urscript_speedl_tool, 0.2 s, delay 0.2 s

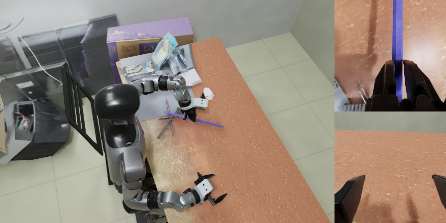R 202 1153 402, 84 28 48, 48 4 -87, 81. L 126 1188 728, 39 90 -20, -20 -13 -97, 11. Camera 1262, 0 84 54, 100 0 0

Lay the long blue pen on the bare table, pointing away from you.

speedl(in_tool([0.000, 0.000, 0.000, 0.00, 0.00, 0.00]), a=5) # right
rq_move(0) # right
speedl(in_tool([0.047, 0.031, 0.041, 0.07, 0.10, -0.22]), a=5) # left
rq_move(255) # left
